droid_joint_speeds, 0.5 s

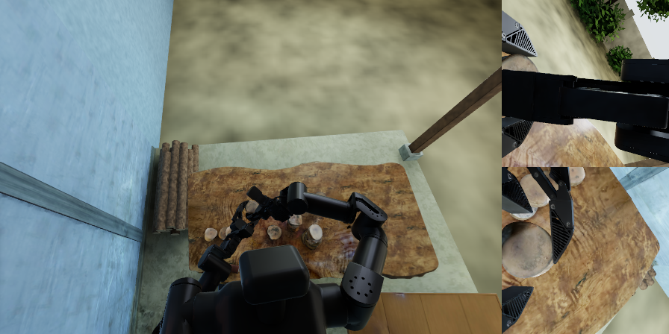R joints -63 -38 78 -114 -98 55 -39, 394 12 195, 31 38 -87, 77 -64 0, 85. L joints 19 21 -28 -119 -21 15 -5, 404 10 184, 81 -50 -31, -59 -69 -42, 70. Camera 68 45 1310, 44 -3 -90, -6 -100 0

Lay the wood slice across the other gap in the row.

[0.03, -0.38, 0.01, -0.36, -0.08, 0.16, 0.01, 0.00, 0.27, 0.34, 0.44, 0.38, 0.75, -0.73, -0.28, 0.48]
